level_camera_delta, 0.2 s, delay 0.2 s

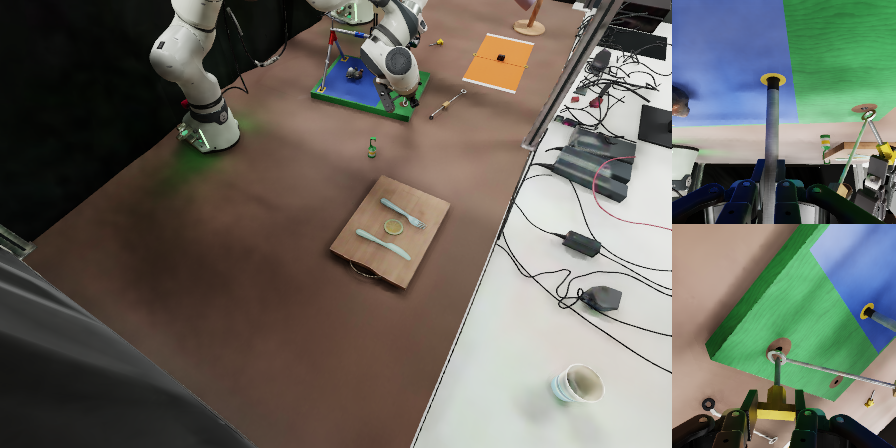R 250 750 1071, 28 73 62, -37 -51 77, 33. L 175 723 1242, -43 51 -75, 87 0 -50, 12. Camera 845, -2 83 56, 100 2 0

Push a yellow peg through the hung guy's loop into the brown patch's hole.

R498512506500500499467 L500500500500500500488
